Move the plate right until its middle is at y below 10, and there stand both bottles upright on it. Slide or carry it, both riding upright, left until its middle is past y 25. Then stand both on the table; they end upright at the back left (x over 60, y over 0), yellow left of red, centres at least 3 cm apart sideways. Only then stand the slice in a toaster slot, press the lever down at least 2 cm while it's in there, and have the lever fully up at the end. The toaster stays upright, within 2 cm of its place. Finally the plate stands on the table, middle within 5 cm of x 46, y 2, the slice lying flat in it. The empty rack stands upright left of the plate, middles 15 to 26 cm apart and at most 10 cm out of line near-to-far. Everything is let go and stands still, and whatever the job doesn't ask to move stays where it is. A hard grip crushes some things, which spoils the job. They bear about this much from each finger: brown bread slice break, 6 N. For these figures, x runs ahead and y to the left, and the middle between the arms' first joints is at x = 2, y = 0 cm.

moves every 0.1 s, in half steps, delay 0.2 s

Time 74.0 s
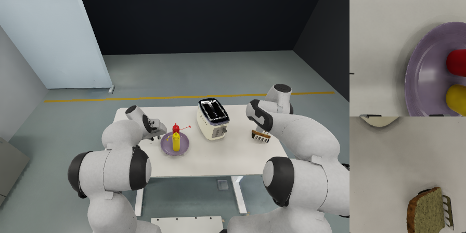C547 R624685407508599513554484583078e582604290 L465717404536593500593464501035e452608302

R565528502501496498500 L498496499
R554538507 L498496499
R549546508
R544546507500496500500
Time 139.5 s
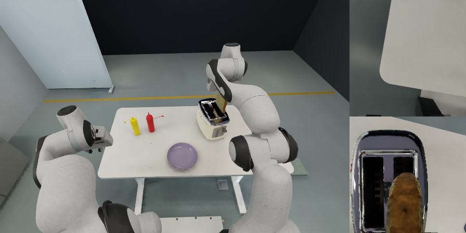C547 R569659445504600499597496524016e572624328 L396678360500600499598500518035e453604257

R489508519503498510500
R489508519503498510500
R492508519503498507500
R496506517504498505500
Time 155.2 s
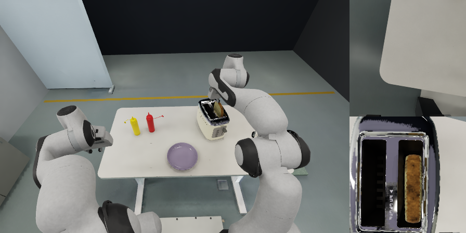C547 R569670440498600499596502527047e574618320 L396678360500600499598500518035e453604257

R504492505
R504494501
R504498498
R502500497
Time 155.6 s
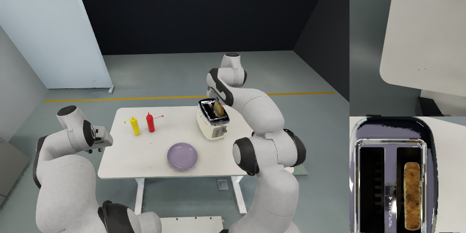C547 R569669442501600500597499525047e573619322 L396678360500600499598500518035e453604257

R498502496
R498502496
R498502496
R500502497
hold
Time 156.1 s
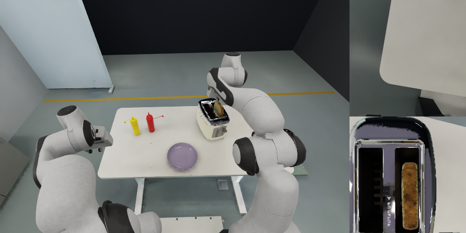C547 R569669442501600500597499525047e573619322 L396678360500600499598500518035e453604257

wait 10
R500512507
R500526514
R498554523
R497578532
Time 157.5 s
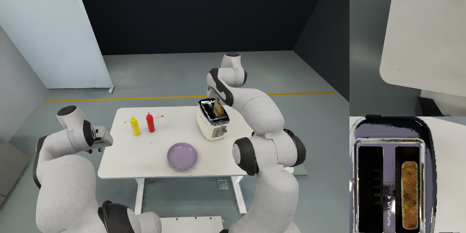C547 R569669442501600499597499525047e573620323 L396678360500600499598500518035e453604257

R497586535
R498580530
R496568522
R497540518
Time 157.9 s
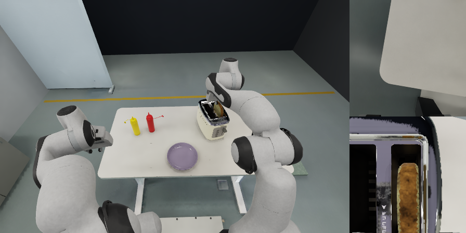C547 R569679444501600498597499525047e573621325 L396678360500600499598500518035e453604257

R498518513506500502500
R496504512506500502500
R497500510506500502500
R497500510
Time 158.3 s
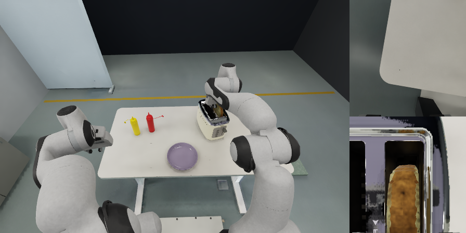C547 R569686445501600498597499525047e572623327 L396678360500600499598500518035e453604257

R497500510
R497500508503500502481
R497502505503500502481
R496502502500500503493
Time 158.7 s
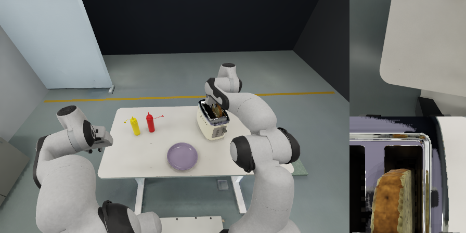C547 R569686446501600500597499525041e572623327 L396678360500600499598500518035e453604257

R497502500500500503508
hold
hold
hold
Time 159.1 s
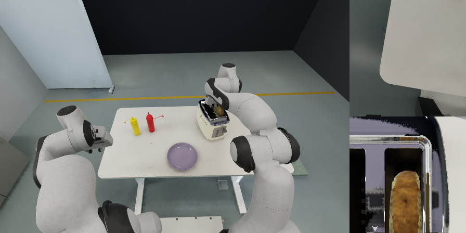C547 R569686446501600500597499525026e572623327 L396678360500600499598500518035e453604257

R500500500500498500490
R500500500500498500490
hold
hold
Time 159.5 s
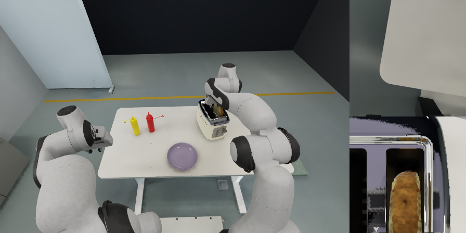C547 R569686447500600500597500525017e572623327 L396678360500600499598500518035e453604257

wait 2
R503486500
R503472500
R501434498
R500398500
R500370497
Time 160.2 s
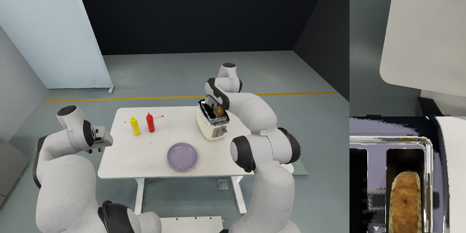C547 R569685447500600501597500526015e573623326 L396678360500600499598500518035e453604257

R500358497
R501382498
R502412501
R500452503494502498500
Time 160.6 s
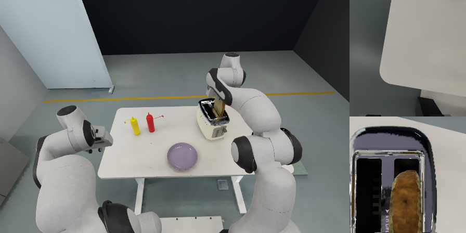C547 R569665446500600503597500526015e573622325 L396678360500600499598500518035e453604257

R501482506494502498500
R500498507494502498500
R500504507494502498500
R501502506494502498500
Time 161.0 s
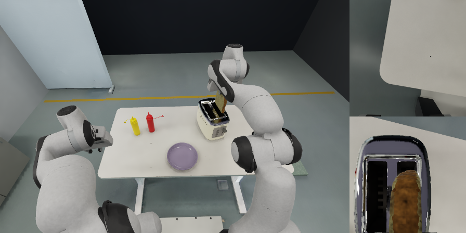C547 R569659446500600503597500526015e573622326 L396678360500600499598500518035e453604257

R500496503
R499492504
R501488506
R499488504
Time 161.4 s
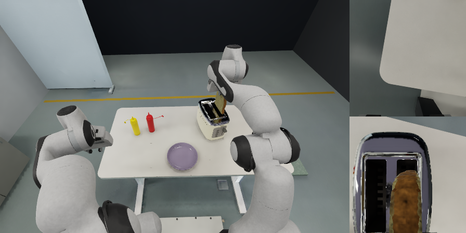C547 R569661446500600500597500526015e573624327 L396678360500600499598500518035e453604257

R500490503
R500496500
hold
hold
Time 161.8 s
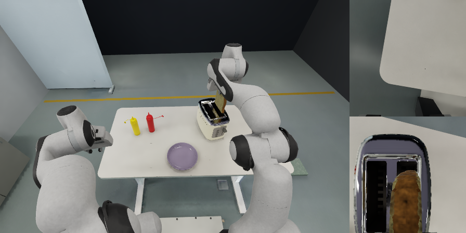C547 R569659447500600500597500526015e573625329 L396678360500600499598500518035e453604257

hold
hold
hold
hold
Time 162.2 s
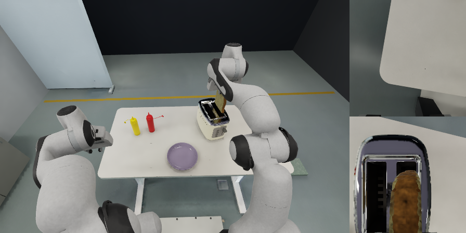C547 R569659447500600500597500525015e573625329 L396678360500600499598500518035e453604257

R500486493
R499470487
R483456466502498494500
R465446446505496489500
R455448436505494486500
R442472424506492485500
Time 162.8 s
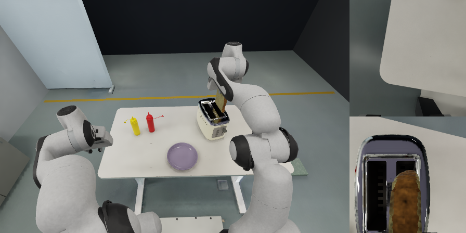C547 R568657446501600501597498525015e572624328 L396678360500600499598500518035e453604257

R437500416506492482500
R437522416510492480500
R456528431509494484500
R457532430509494484500
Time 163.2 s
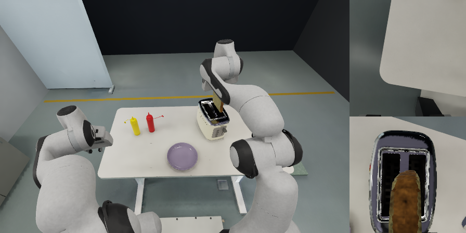C547 R560651438510599503595490528015e569618320 L396678360500600499598500518035e453604257

R456532427510494485500
R450534422513492482500
R459526434510492485500
R457526430510492485500
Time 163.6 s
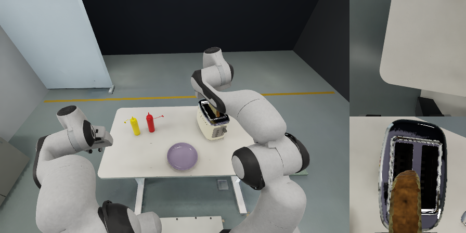C547 R551655431519598506593480530015e567612311 L396678360500600499598500518035e453604257

R455526429512492484500
R450530425513492482500
R461526438511492488500
R458526435511492488500
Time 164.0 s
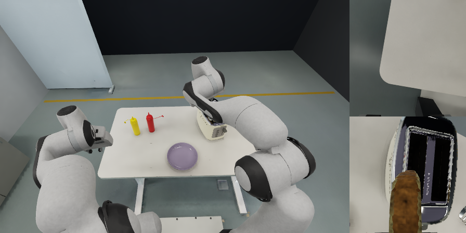C547 R542659421529595510589469533015e566609303 L396678360500600499598500518035e453604257

R458528435512492487500
R452530429514490483500
R461526440511492488500
R458526438512492487500
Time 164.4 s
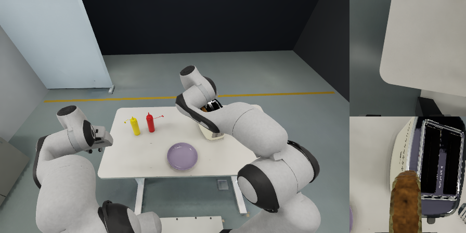C547 R535662415535593514586462534015e566607298 L396678360500600499598500518035e453604257

R459528436512492487500
R453530432512490484500
R462526443511492488500
R461528440509492487500
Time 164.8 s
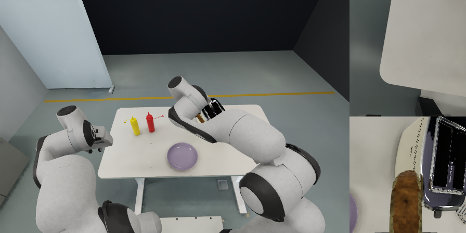C547 R527666407543589519581453535015e565606294 L396678360500600499598500518035e453604257

R461530438510492485500
R456534431510490483500
R468526442508492486500
R469530441508494486500
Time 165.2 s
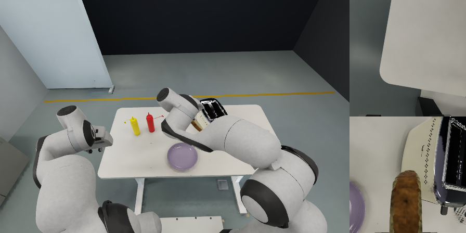C547 R519670400548584524576446536015e563606292 L396678360500600499598500518035e453604257

R470536439507494483500
R463542434508494481500
R472536446506496485500
R473548451505496486500
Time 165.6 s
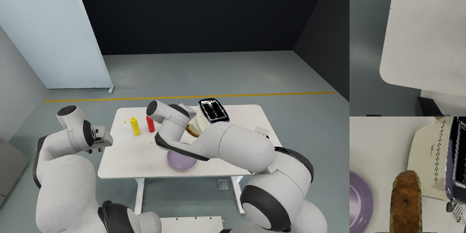C547 R512675393553579529571439536015e561606290 L396678360500600499598500518035e453604257

R474560457505496486500
R471574457506496485500
R480562466504496488500
R489570475501498491500
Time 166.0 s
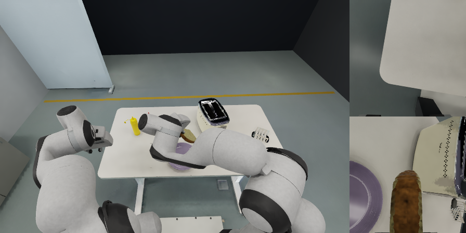C547 R506681386558575533566433536015e559606290 L396678360500600499598500518035e453604257

R497578483500498493500
R501590488
R500576490
R499582492
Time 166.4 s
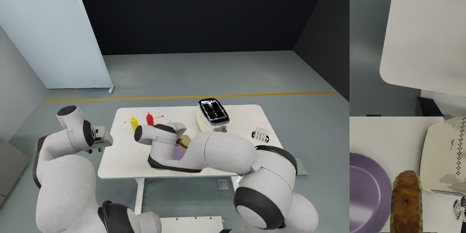C547 R503691382561571534562430535015e556608293 L396678360500600499598500518035e453604257

R499588494
R501590496
R501584496
R502574497
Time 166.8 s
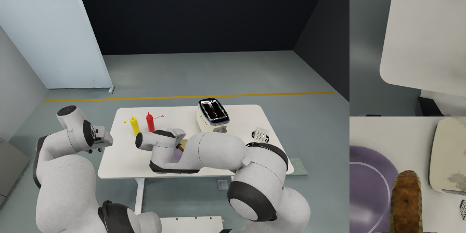C547 R502703382562570534561429535015e553610298 L396678360500600499598500518035e453604257

R502550497
R504530498
R504516498
R504510498
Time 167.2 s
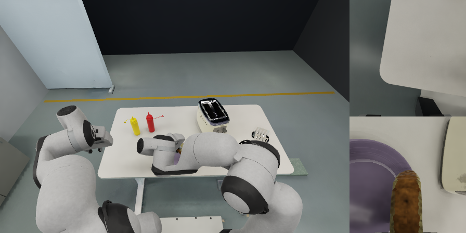C547 R502712381563570534561429535015e551612301 L396678360500600499598500518035e453604257

R507508497502498501540
R506504495502498501540
R503502495502498501530
R503498495500500500509
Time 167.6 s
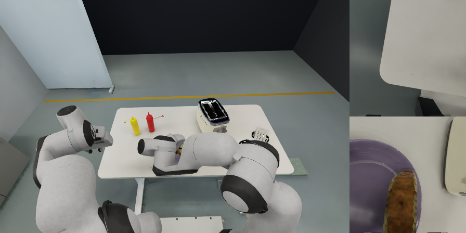C547 R502713382562571535561429536040e551612302 L396678360500600499598500518035e453604257

R502494497
R501494498
R501496498
R498508496498500503500
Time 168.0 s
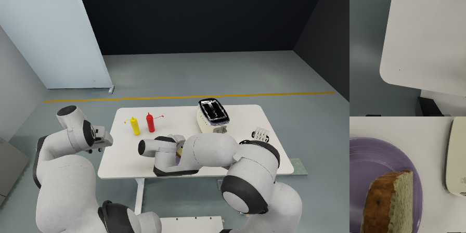C547 R503713381561571535561429536058e551612301 L396678360500600499598500518035e453604257

R495518494495500507500
R487540491490500517500
R482556487485502524500
R484568488482504529500
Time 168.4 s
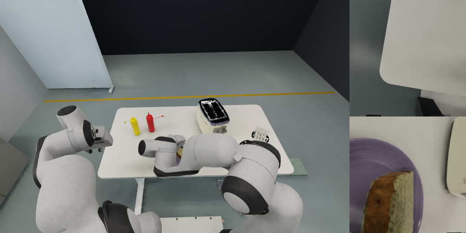C547 R502714381560572536562430536058e551612301 L396678360500600499598500518035e453604257

R487572491479504529500
R480556490480504525500
R474540489482502522500
R463502486484500516500
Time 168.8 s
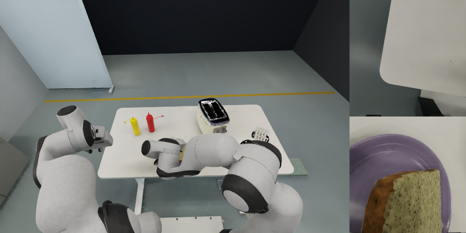C547 R500722379550581531570441540058e552612302 L396678360500600499598500518035e453604257

R457468484485498514500
R456430483485498514500
R454400485486498517500
R464404489486498512500
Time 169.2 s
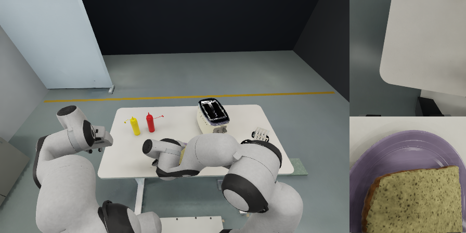C547 R496723376543586527575449542058e552611301 L396678360500600499598500518035e453604257

R477420491487498508500
R489454495489498502500
R494480498488500499500
R497496500490500497500
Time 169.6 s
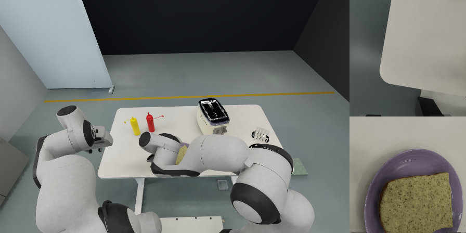C547 R490710374536590526579456543058e555608295 L396678360500600499598500518035e453604257

R497502500488500496500
R496502502490500497500
R494502501490498497500
R492500504491498499500
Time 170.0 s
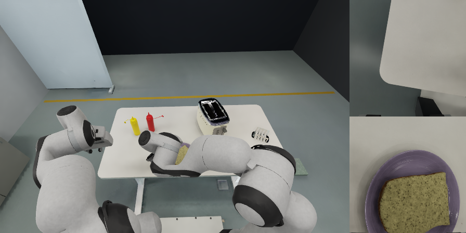C547 R491708373536590525579456543058e556608294 L396678360500600499598500518035e453604257

R491500506493500500500
R494502505
R495504504
R499504502
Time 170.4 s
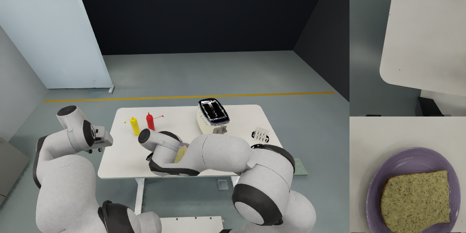C547 R490708373536591522578457545058e556608295 L396678360500600499598500518035e453604257

hold
hold
hold
hold
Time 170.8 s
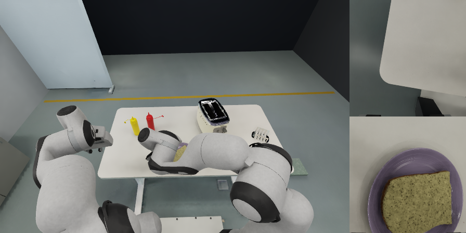C547 R490708374536591521578458546058e555609296 L396678360500600499598500518035e453604257

hold
hold
hold
hold
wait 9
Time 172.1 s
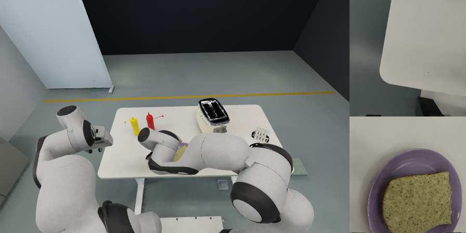C547 R490708374536591521579458545058e555608296 L396678360500600499598500518035e453604257

R519502501500498500478
R535502506499496502478
R562502513496492502490
R584500521495490507510
R594502523496488509500
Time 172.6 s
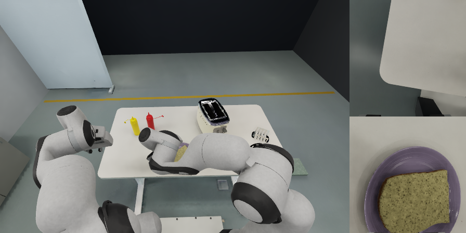C547 R492708374537591521578458546030e556608295 L396678360500600499598500518035e453604257

R570502516499490509500
R569502513499490509500
R569502510497488510500
R581502514495486511500
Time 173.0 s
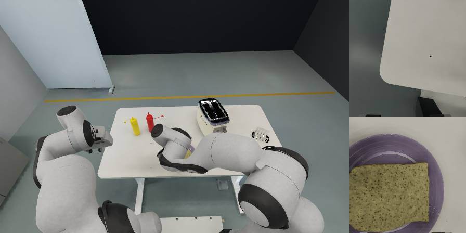C547 R505708378536591519577460549036e561606292 L396678360500600499598500518035e453604257

R567502513497488510500
R573502515497488510500
R574502516497486510500
R583502518497486510500
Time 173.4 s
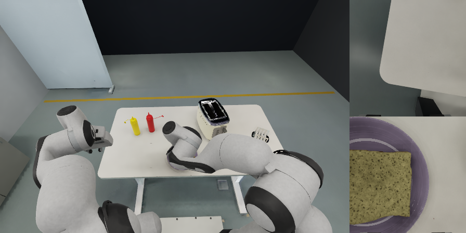C547 R516708380533593518576463553036e565605288 L396678360500600499598500518035e453604257

R567502513499488509500
R568500515499488509500
R571502514499486509500
R580502518497486510500
